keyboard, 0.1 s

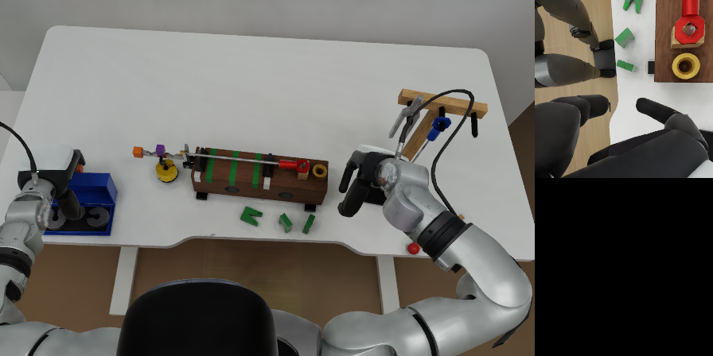R 187 734 338, -31 93 -20, 9 24 97, 29, tips -10 89 192, -11 134 194, -17 98 120, -37 101 116, -58 102 120. L -350 822 391, -1 98 20, -8 -20 98, 90, tips -6 50 204, -4 156 209, 5 92 125, 26 97 121, 46 100 126. Camera 868, 5 89 45, 100 -5 0

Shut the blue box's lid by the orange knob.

R> z5 L> r2 s3 z7
